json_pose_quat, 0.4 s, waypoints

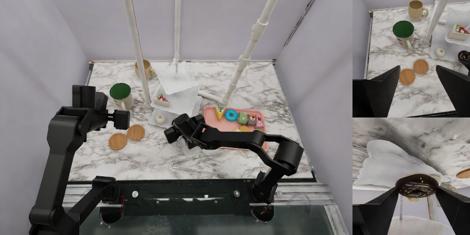R 298 21 70, 67 34 -66, -45 89 1, 59. L 239 280 256, 60 -6 -79, -11 -99 0, 62. Camera -106 44 850, 49 -1 -87, -1 -100 0
{"right": {"position": [0.298, 0.021, 0.070], "rotation": [0.399, -0.212, 0.886, 0.099], "gripper": 0.059}, "left": {"position": [0.239, 0.280, 0.256], "rotation": [0.017, 0.946, -0.052, 0.321], "gripper": 0.062}}

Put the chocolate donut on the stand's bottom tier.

{"right": {"position": [0.327, 0.036, 0.043], "rotation": [0.399, -0.213, 0.886, 0.099], "gripper": 0.054}, "left": {"rotation": [0.017, 0.945, -0.052, 0.321]}}
